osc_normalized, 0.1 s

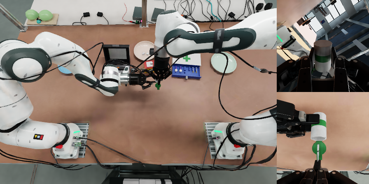R 280 -71 259, -46 1 -89, -2 -100 0, 2. L 336 -63 184, -1 -100 0, 82 -1 58, 34. Camera -11 32 940, 33 2 -95, -1 -100 -3

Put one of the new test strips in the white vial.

[0.001, -0.002, -0.004, 0.004, 0.002, 0.000, 0.99, 0.000, 0.000, 0.000, 0.000, 0.000, 0.000, 1.00]
